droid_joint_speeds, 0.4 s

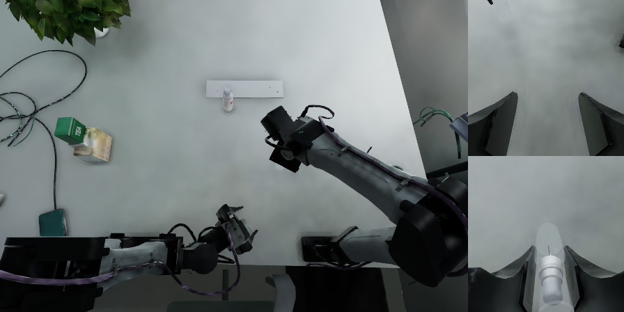R joints 34 94 61 -49 18 62, 257 -164 64, 29 -18 -94, -50 -87 1, 31. L joints -90 93 18 56 -31 -10, 81 -46 65, 51 -81 -28, -85 -53 -1, 72. Camera 53 -6 729, 32 0 -95, 0 -100 0

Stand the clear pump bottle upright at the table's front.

[0.01, 0.00, 0.00, -0.01, 0.00, 0.01, 1.00, 0.00, 0.00, 0.00, 0.00, 0.00, 0.00, 0.17]
